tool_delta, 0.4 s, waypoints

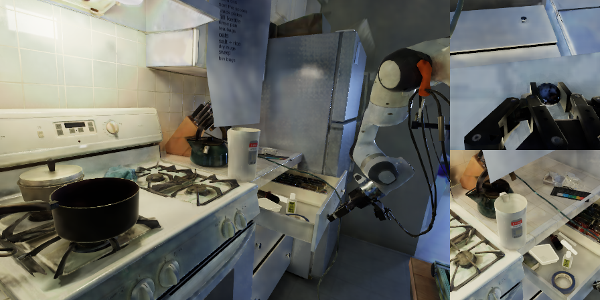R 478 462 955, -58 78 26, -54 -12 -83, 32. Camera 514, 1 21 98, 100 -7 0

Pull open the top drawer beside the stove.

R544501463499501499540
